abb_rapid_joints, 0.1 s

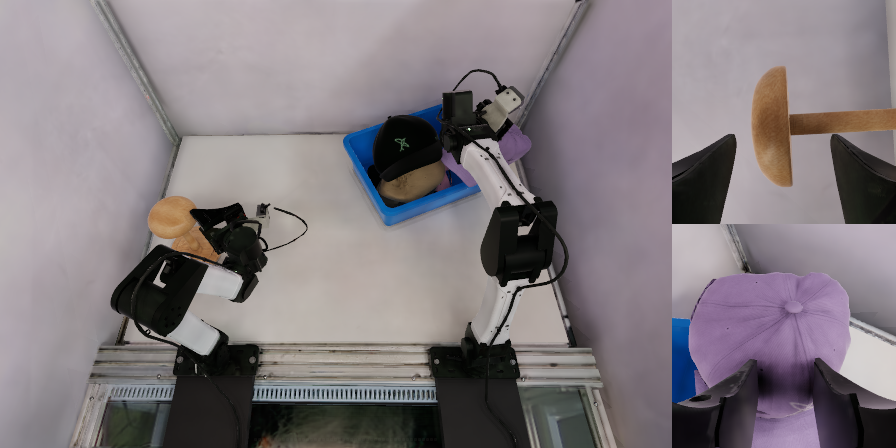R joints 8 110 98 -27 60 39, 500 -374 261, 51 -80 -31, -85 -51 -8, 35. L joints -25 89 17 70 -66 92, 302 351 178, 75 66 -3, -6 2 -100, 70. Camera -177 -7 965, 51 3 -86, 1 -100 -3
T_ROB_R: MoveAbsJ [7.7,109.6,98.0,-27.2,59.9,39.5], vmax, fine, tool0;
T_ROB_R: g_MoveTo 35.5;
T_ROB_L: MoveAbsJ [-25.4,89.2,16.5,69.9,-66.3,91.7], vmax, fine, tool0;
T_ROB_L: g_MoveTo 70.2;

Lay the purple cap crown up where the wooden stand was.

T_ROB_R: MoveAbsJ [2.8,103.1,91.3,-16.2,48.2,29.8], vmax, fine, tool0;
T_ROB_R: g_MoveTo 0.0;
T_ROB_L: MoveAbsJ [-32.8,87.4,19.4,65.9,-70.9,91.4], vmax, fine, tool0;
T_ROB_L: g_MoveTo 70.0;
